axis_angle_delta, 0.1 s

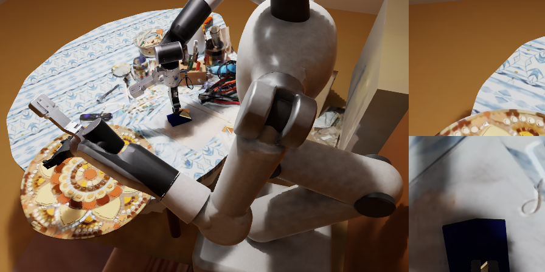R 342 -143 47, 0 1 -100, 55 -83 -1, 7. L 563 227 184, 79 -11 -60, -14 -99 -1, 69. Camera 15 655 924, 17 -62 -77, -97 -26 0

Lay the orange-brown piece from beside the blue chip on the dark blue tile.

right position: -0.1 0.3 0.1; rotation: 0.66 0.24 0.72 0.5; gripper: 0.0
left gripper: 6.9
